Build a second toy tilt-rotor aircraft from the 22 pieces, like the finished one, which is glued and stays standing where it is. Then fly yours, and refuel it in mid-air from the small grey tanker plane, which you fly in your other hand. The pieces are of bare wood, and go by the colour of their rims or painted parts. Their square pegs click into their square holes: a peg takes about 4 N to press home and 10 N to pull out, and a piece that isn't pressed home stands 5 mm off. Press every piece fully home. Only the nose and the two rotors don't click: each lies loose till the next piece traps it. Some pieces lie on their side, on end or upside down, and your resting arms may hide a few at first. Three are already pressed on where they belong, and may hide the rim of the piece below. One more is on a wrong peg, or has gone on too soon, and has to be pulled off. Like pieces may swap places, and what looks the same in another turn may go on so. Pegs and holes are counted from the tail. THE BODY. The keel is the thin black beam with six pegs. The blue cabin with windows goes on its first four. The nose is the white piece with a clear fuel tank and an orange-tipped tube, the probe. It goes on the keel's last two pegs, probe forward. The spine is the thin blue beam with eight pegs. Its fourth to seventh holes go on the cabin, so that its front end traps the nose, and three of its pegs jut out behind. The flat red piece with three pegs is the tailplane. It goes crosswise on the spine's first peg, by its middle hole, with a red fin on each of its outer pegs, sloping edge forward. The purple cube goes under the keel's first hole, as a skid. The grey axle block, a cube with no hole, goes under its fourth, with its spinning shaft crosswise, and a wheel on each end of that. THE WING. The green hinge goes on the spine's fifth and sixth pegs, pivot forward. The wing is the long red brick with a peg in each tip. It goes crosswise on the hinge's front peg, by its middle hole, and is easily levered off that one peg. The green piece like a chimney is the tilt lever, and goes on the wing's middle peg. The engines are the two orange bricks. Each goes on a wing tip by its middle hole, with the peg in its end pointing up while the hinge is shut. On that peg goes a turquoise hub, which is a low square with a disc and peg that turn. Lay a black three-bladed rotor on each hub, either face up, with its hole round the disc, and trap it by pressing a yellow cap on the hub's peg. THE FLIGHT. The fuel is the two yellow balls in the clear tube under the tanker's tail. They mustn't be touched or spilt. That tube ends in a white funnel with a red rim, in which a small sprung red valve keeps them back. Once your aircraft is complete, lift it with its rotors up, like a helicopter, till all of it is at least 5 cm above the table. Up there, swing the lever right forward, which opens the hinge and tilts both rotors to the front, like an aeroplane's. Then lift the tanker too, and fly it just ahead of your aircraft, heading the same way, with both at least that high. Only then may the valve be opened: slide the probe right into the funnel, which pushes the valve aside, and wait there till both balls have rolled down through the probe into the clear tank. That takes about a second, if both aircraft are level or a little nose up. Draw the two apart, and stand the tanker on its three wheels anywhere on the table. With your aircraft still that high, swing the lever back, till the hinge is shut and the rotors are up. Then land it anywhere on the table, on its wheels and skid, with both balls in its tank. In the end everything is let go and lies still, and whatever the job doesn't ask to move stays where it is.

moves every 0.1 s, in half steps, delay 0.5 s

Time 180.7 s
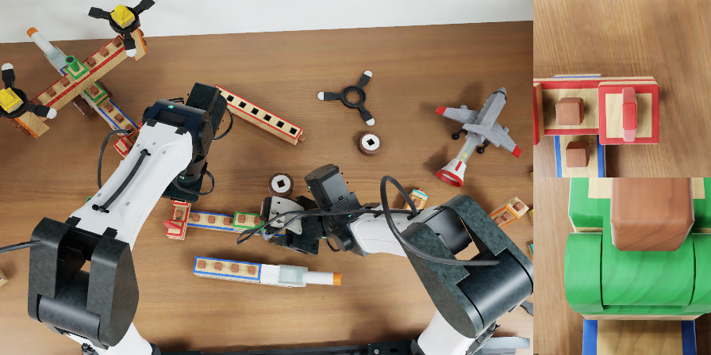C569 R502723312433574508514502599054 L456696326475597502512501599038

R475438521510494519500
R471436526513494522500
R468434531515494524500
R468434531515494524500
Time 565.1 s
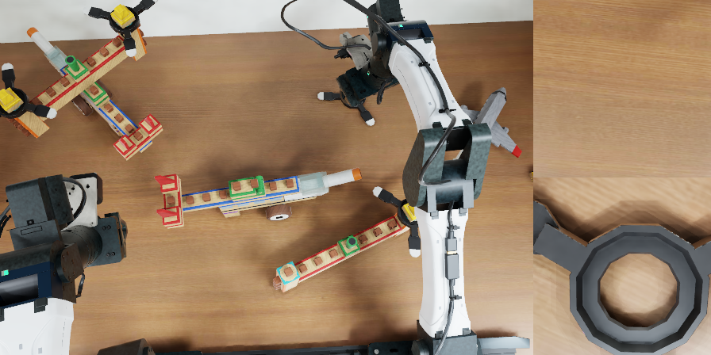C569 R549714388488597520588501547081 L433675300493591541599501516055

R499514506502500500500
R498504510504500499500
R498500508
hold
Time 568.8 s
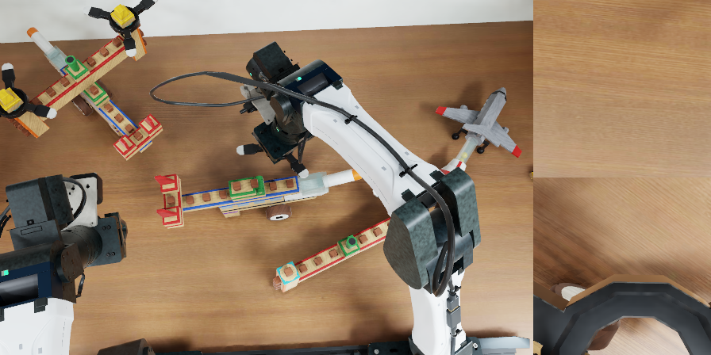C569 R502689338488598513580502560055 L433675300493591541599501516055

R542482366511508507490
R547494396511510505490
R547502421509512504490
R541522458508516502490
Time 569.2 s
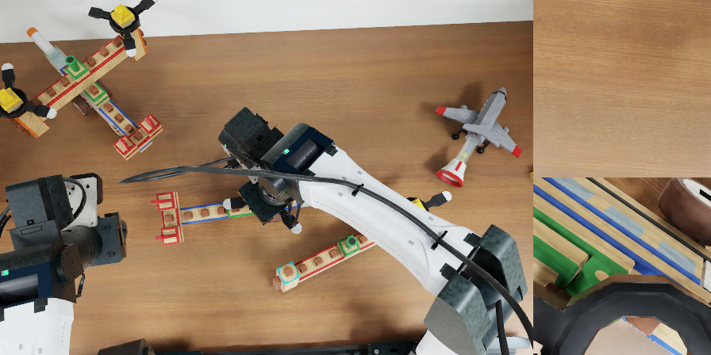C569 R500684312488598513578501563055 L433675300493591541599501516055

R536540480507516497490
R521538499506514499490
R511528507508510502490
R497504514511506507490
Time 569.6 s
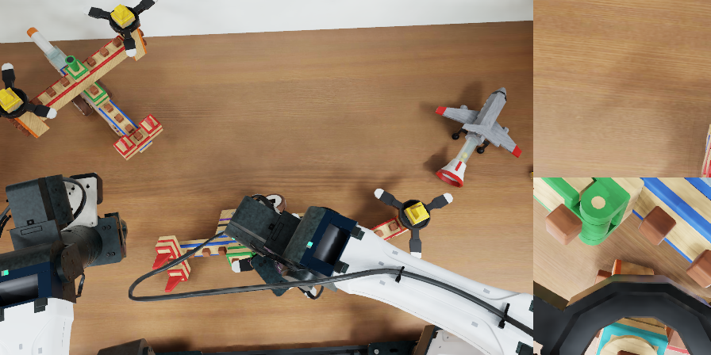C569 R506685286487598514576500565055 L433675300493591541599501516055

R494492515510504509490
R495488513509502506490
R502488511507502504490
R504486509508502502490
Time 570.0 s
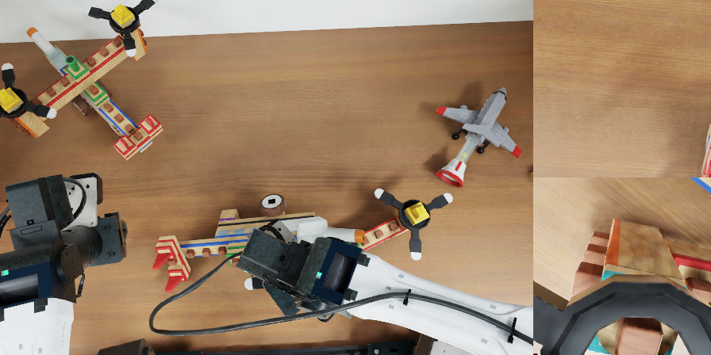C569 R509693283489598515580500560055 L433675300493591541599501516055

R504486509508502502490
R504486509507502504490
R502486509507502504490
R503488507507502504490
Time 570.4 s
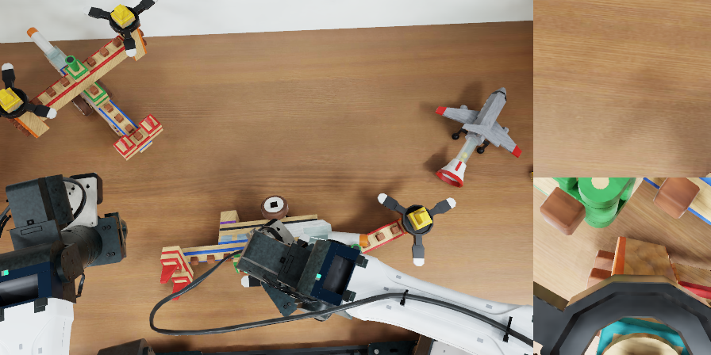C569 R508694283487598516580501559055 L433675300493591541599501516055

R503490507505502503490
R501494504
hold
hold
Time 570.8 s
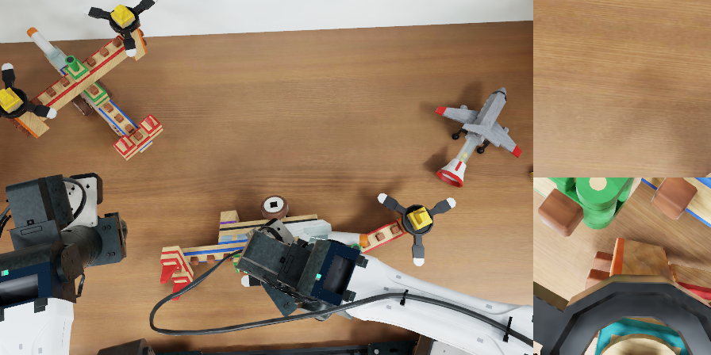C569 R508694284487598517581500559055 L433675300493591541599501516055

hold
R496488501501500502490
R491474504503500505490
R488458505503500507490
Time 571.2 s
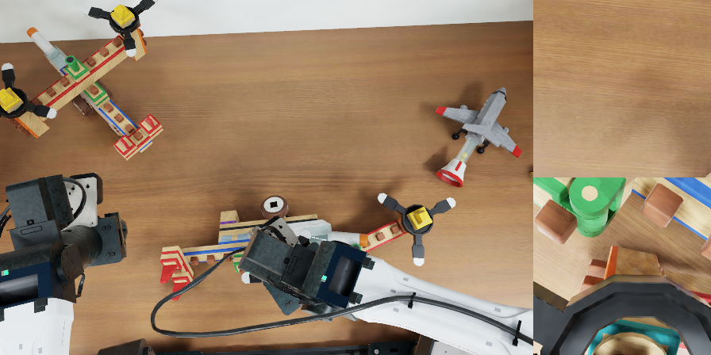C569 R509692285486597520581500559055 L433675300493591541599501516055

R485442505503500507490
R479422511504502509490
R480412516504502511490
R496420528503508507490 L516502502500506498469
R512434536501516504490 L532502505499510498469
R526452545500522502490 L568502508499516498485
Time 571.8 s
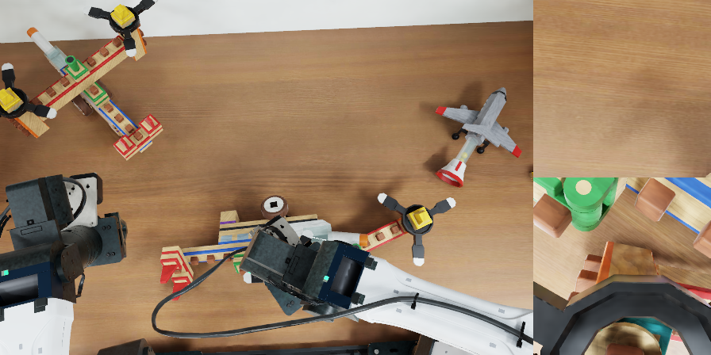C569 R509690285487597520581499558055 L433675300493591541599501516055

R531464551500524502490 L593504507497516497500
R541468561501530502490 L613502498497510495500
R549468571501534502490 L620502489497502495500
R560468576501540502490 L619496475499494494500
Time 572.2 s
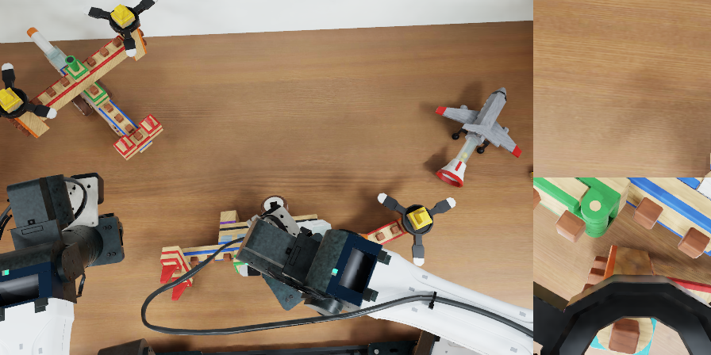C569 R509680286486597521582500557055 L435675300494591541599500514032

R566468577501542502490 L615492467504486493500
R571472572501542502490 L601484462511480490500
R574474569501542502490 L591478462513476487500
R580476562501542502490 L569478467516472485500
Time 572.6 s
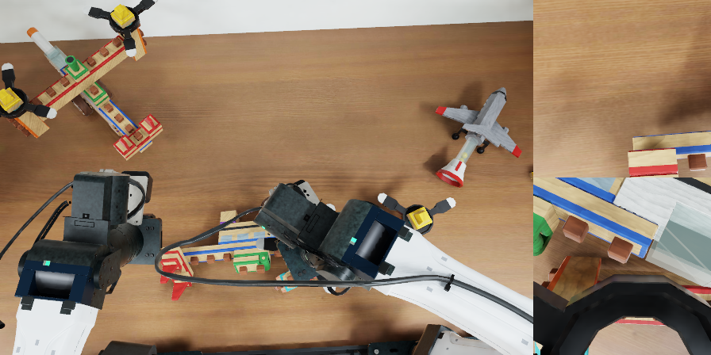C569 R516676294491597522590499543055 L453675300502591540600499497024

R585476559502542500490 L554476472516470485500
R585476551502540500490 L532478485513470487500
R582476544502538500490 L519480496511470486500
R570480535500532500490 L505482505511474490500
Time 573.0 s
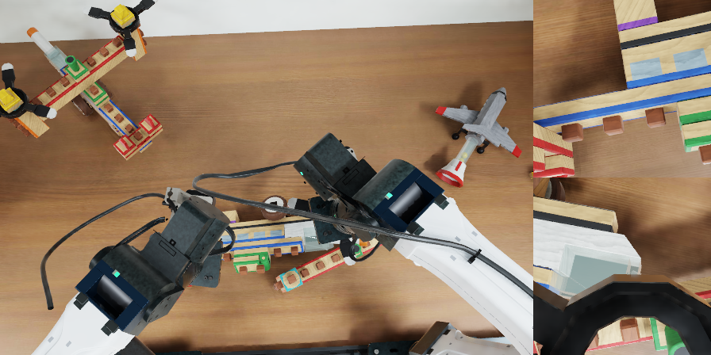C569 R531673307497597523599499517055 L477676291508591540599496489024

R561482529500528500490 L498484508508478494500
R542484522500520500490 L498486510507486497500
R529488517500514502490 L498488508505490497500
R516490512500508502490 L501488506504494499500
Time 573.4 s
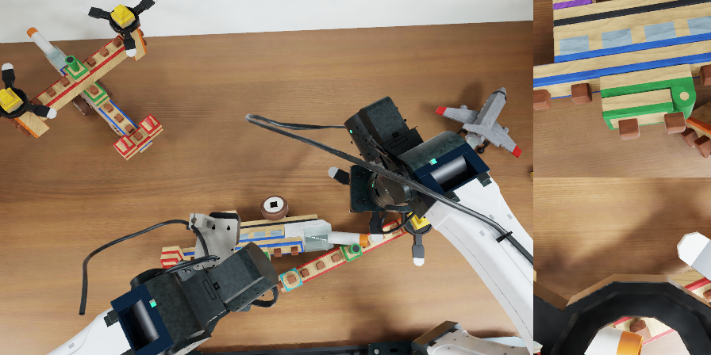C569 R546671315503597524600499492055 L485674286510589545599490498024

R508490510 L501488504
R502490509 L501492504
R500490510 L500496502
R500490510
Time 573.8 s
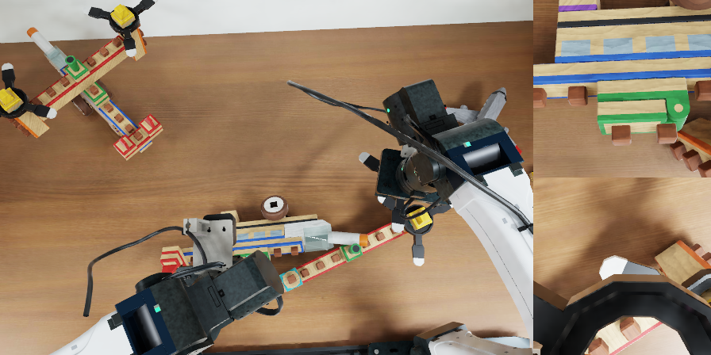C569 R554669317506597523598498480055 L485674286509588547599487505024

R500490510
R498494508
R499498504
hold
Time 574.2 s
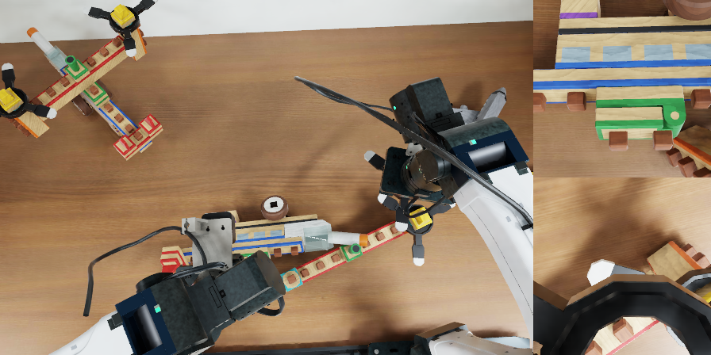C569 R555669317507597523598498478055 L485673287508587549599487507024

hold
hold
hold
hold
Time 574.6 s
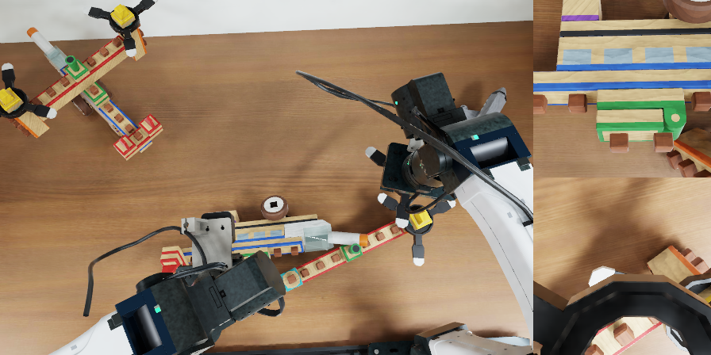C569 R555668318507597523597499477055 L485672287508587549599487507024

hold
hold
hold
L499516498500502502500
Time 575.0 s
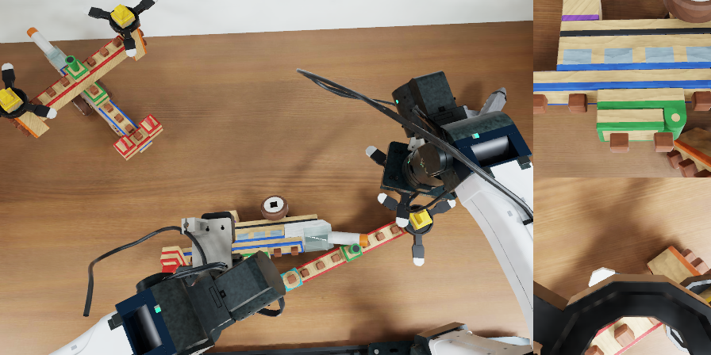C569 R555668318506597523597499477055 L485672287508587549599487507024

L497534493497500503500
L496574489496502507500
L493610484493500511500
L492618484494500509500
L495608488495498503500
L499580494498496500500
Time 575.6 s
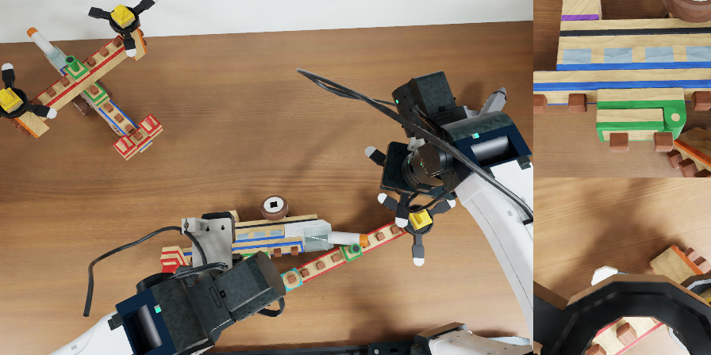C569 R555668318506597523597499477055 L485673287508587549599487507024

L499558494499496498500
L502534499501496496500
L502522500501498496500
L490532500498496501500
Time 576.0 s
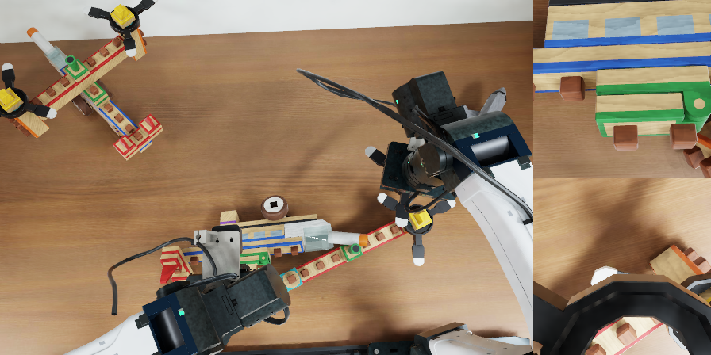C569 R555668318506597523597499477055 L486687285507587548599489506024

L478546497496496507500
L476560498494496509500
L479562501496496507500
L483558504497498505500
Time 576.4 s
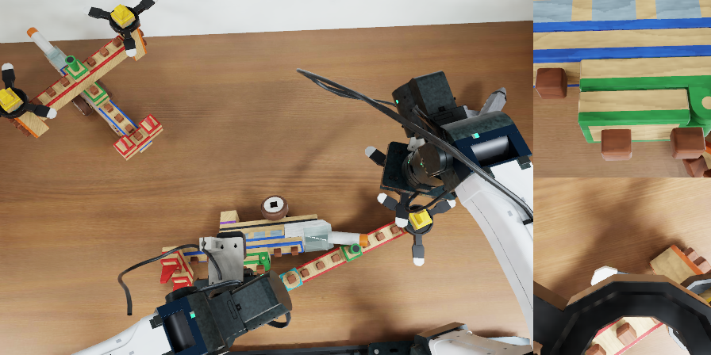C569 R555668318506597523597499477055 L488693286510587549599485507024

L485552505497498505500
L486544505
L487542501
L491532502498502501500
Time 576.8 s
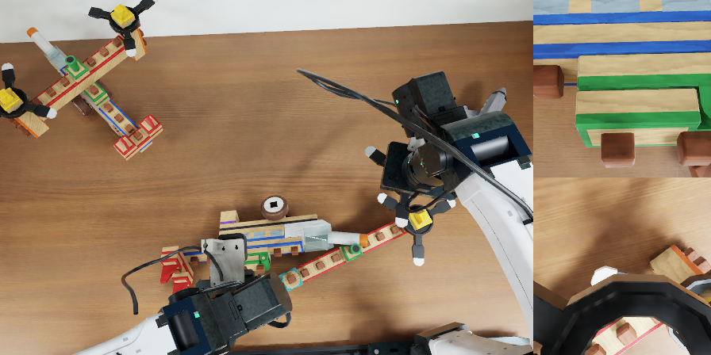C569 R555668318506597523597499477055 L488698286509587549599486507024

L497522503499502498500
L494518501
L492516498
L491518496
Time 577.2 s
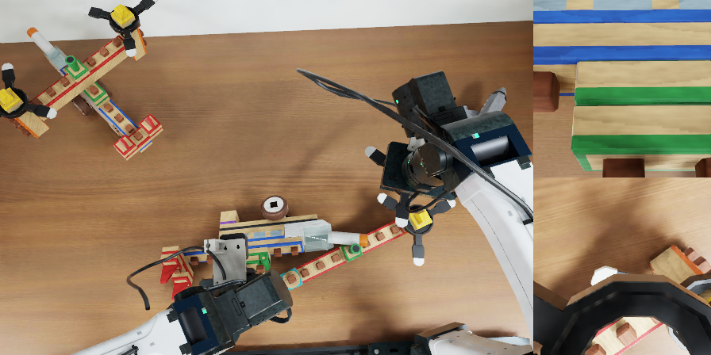C569 R555668318506597523597499477055 L488703287508587549599486508024

L491516496
L491516496
L491516496
L491514496
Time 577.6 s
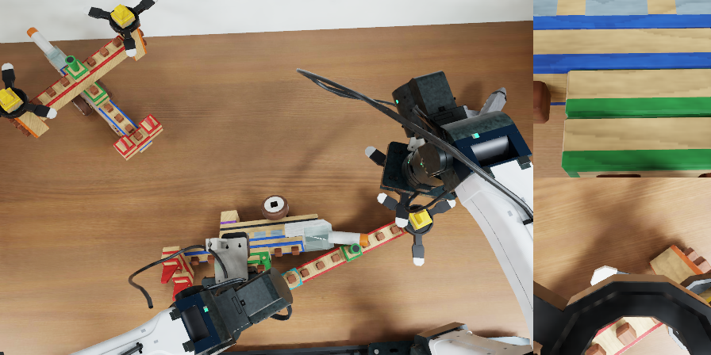C569 R555668318506597523597499477055 L489704288510586550598484508024

L495510497
L498504500
hold
L498500500500500500475
L500500500500500500475
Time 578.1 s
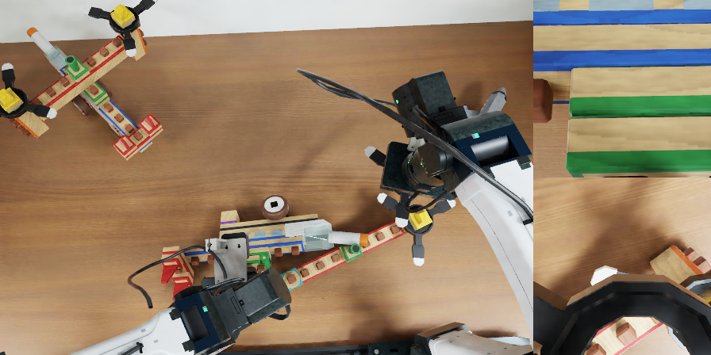C569 R555668318506597523597499477055 L488706288510587549599485508024

L500500500502500500487
L500500500502500500487
L500500500500500500487
hold
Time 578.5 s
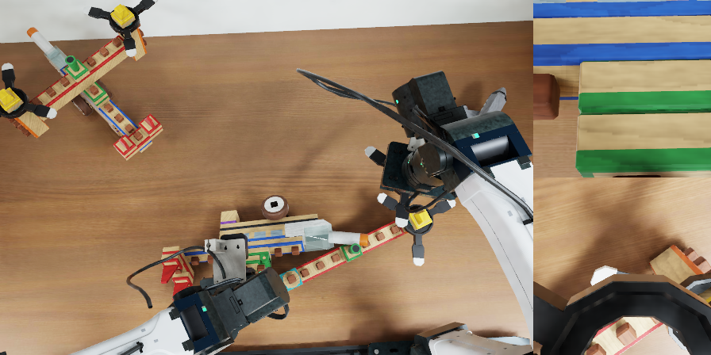C569 R555668318506597523597499477055 L488706288510587548599485508013

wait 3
L499496506500498500490
L498492510499496498490
L499486514495494497490
L500482518492494498490
L501470529486492497490
L503462540484492496490
L506456546478496497490
L509450549477498495490
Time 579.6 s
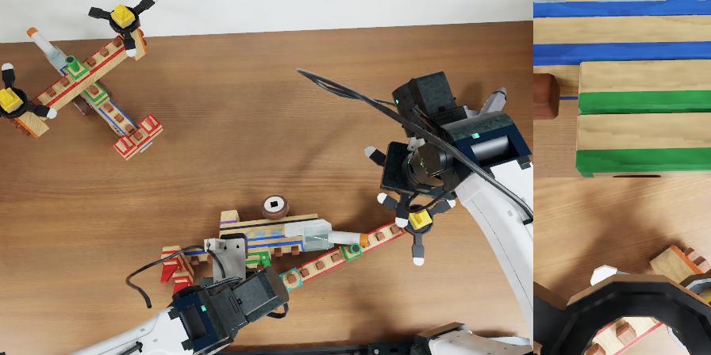C569 R555668318506597523597499477055 L488706288510587547598484508013

L514448553475502494490
L519446552474506490490
L520448554474506488490
L520448554474508488490
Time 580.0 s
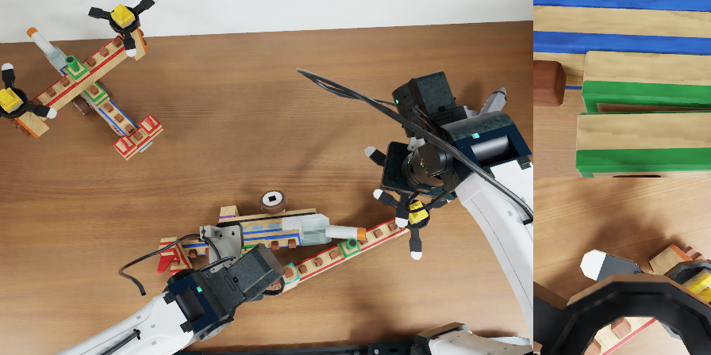C569 R555668318506597523597499477055 L486704291508592539598485514013

L521452550474508488490
L522454548475508486490
L521460540479508485490
L521464534483508486490
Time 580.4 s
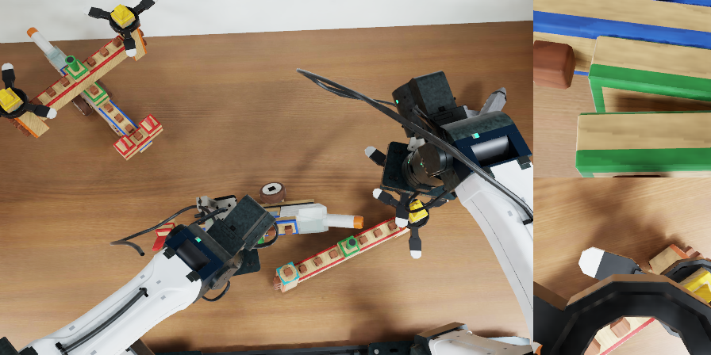C569 R555668318506597523597499477055 L485699298507598519598490519013

L519468523489508487490
L519472517491506488490
L519474508493506488490
L519476505495506488490
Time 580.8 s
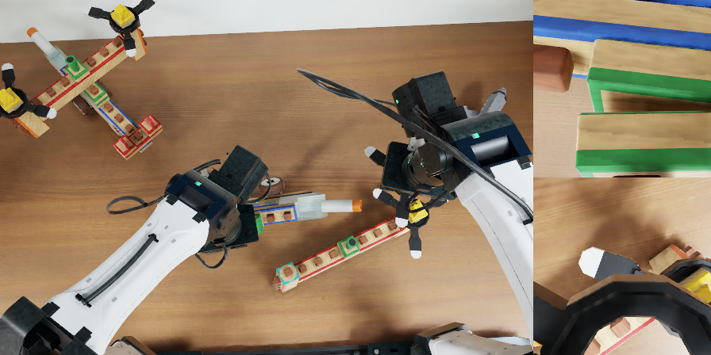C569 R555668318506597523597499477055 L484695304508600502598492519013

L520476503496504489490
L519478505498502489490
L520478509498502489490
L520478509498502489490
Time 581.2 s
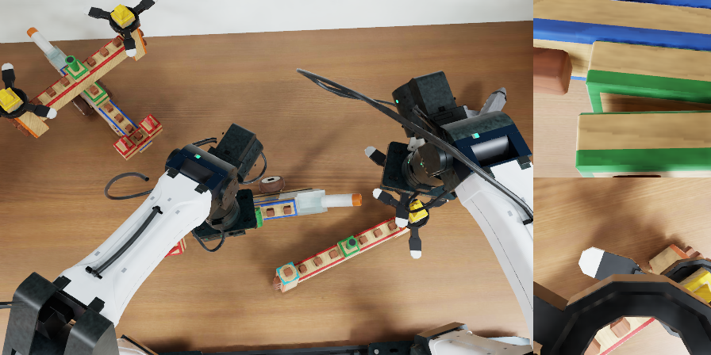C569 R555668318506597523597499477055 L484694306509600496598492518013

L520478509500502490490
L519480508500500490490
L516482510502500490490
L512484509502500492490
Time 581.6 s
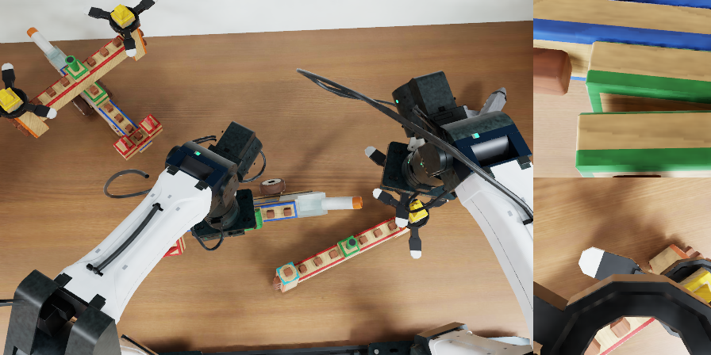C569 R555668318506597523597499477055 L484694305509599494598492516013

L507490506
L501496504
hold
hold
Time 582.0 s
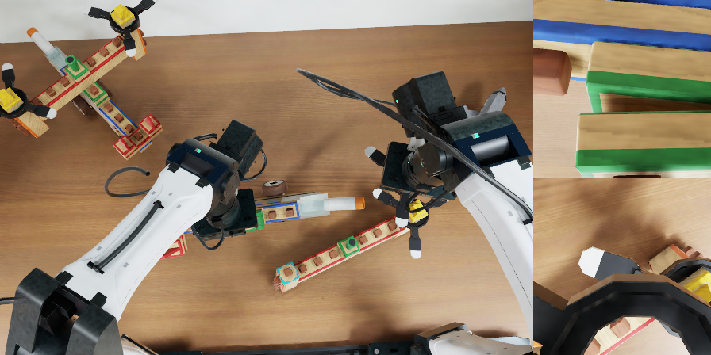C569 R555668318506597523597499477055 L485693305511599492598491516013

hold
hold
hold
L499500506500498500490
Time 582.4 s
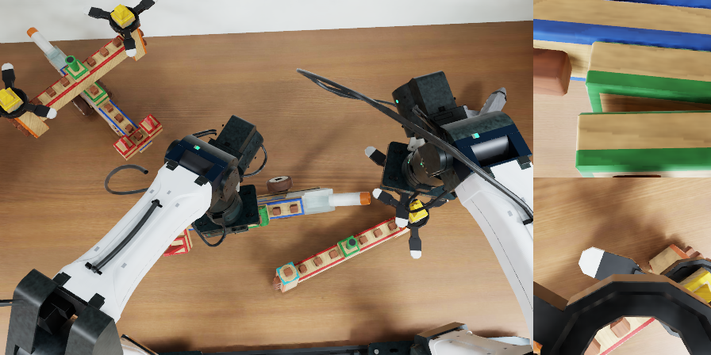C569 R555668318506597523597499477055 L487691306514599492598488516013

L497500512498494500490
L496496516494488499490
L496494516490484498490
L495492519483476494490
L493490523477468493490
L493492523470460489490
L493492519466456486490
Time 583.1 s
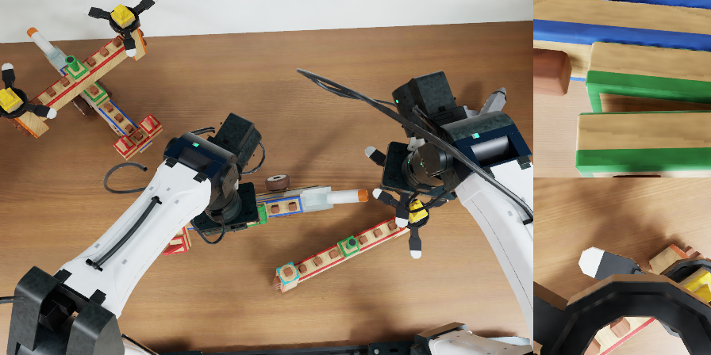C569 R555668318506597523597499477055 L486691307514599492598488517013

L497494514465454482490
L500494510464452479490
L503494507462452477490
L505498505461454474490
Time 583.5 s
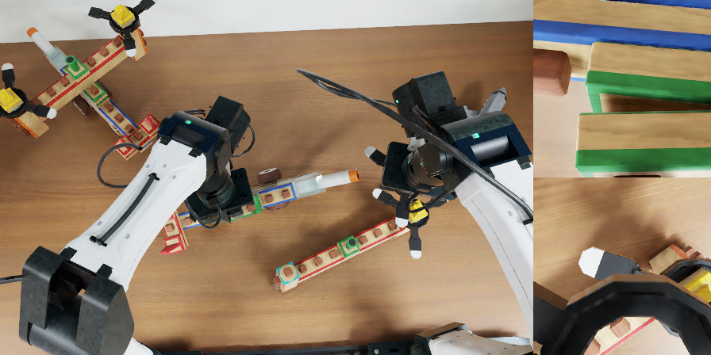C569 R555668318506597523597499477055 L483690311517597482594489533013

L510500500465458475490
L514502495467462476490
L517500490470470481490
L519498490475476482490
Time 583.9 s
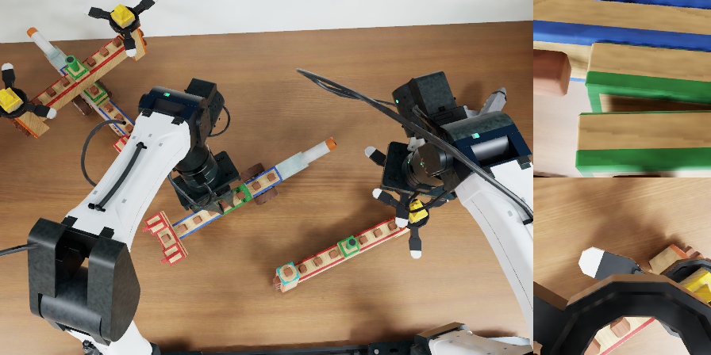C569 R555668318506597523597499477055 L480690314528592473584490553013

L521496489481484483490
L523494489485488484490
L519494488487490487490
L517496488488492491490
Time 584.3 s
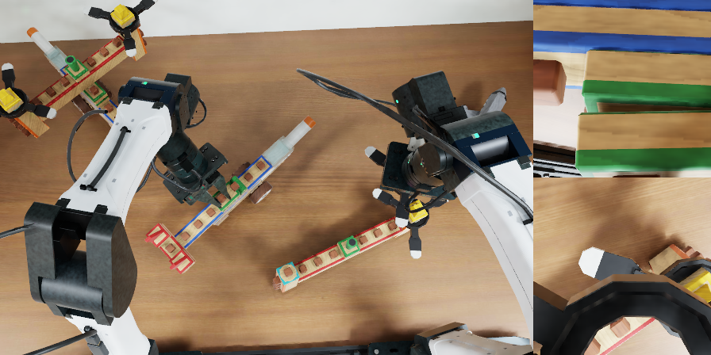C569 R555668318506597523597499477055 L479690317544584468570490571013

L513498489489494493490
L511498488489494493490
L511498488489494493490
L511498488489496493490
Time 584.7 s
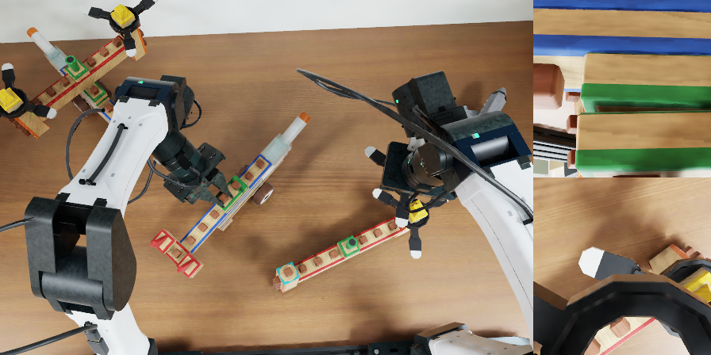C569 R555668318506597523597499477055 L480690317550580467566490575013

L511500490491496494490
L508502494495498495490
L503502495
L501502494
